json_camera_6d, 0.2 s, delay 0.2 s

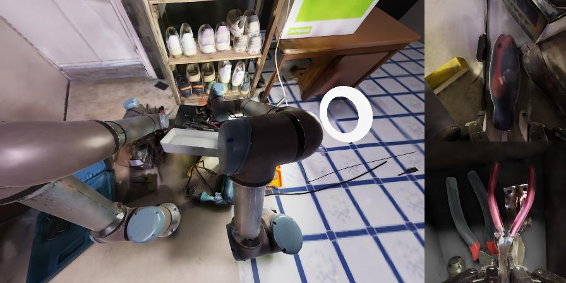R -35 -148 888, -21 40 89, -26 86 -45, 13. L -336 -29 858, 28 55 79, -88 -18 44, 48. Camera 770, -3 -47 -88
{"right": {"position": [-0.035, -0.148, 0.888], "rotation": [0.942, 0.327, 0.078, -0.260, 0.855, -0.449], "gripper": 0.013}, "left": {"position": [-0.336, -0.029, 0.858], "rotation": [-0.379, 0.819, -0.431, -0.882, -0.178, 0.437], "gripper": 0.048}}

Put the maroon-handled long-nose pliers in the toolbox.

{"right": {"position": [-0.033, -0.142, 0.900], "rotation": [0.942, 0.328, 0.076, -0.260, 0.852, -0.454], "gripper": 0.027}, "left": {"position": [-0.336, -0.022, 0.867], "rotation": [-0.379, 0.818, -0.434, -0.882, -0.177, 0.437], "gripper": 0.007}}
